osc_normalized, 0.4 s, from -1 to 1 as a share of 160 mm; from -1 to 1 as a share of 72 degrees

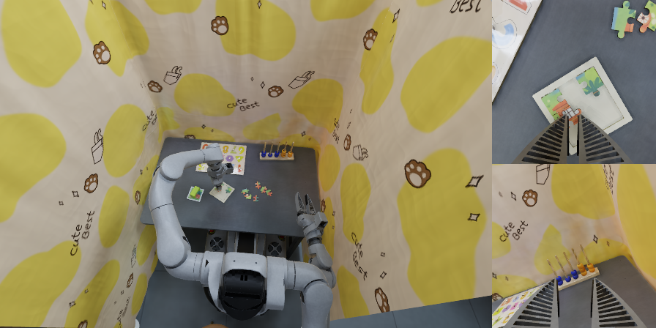R 426 -262 212, 97 16 -17, 7 -91 -41, 47. L 528 190 27, -1 0 -100, -88 -47 0, 12. Camera -159 3 1384, 54 2 -84, 8 -100 2

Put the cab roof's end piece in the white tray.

[0.000, 0.000, 0.000, 0.000, 0.000, 0.000, 0.21, -0.024, -0.057, 0.002, -0.001, -0.002, -0.509, 0.78]
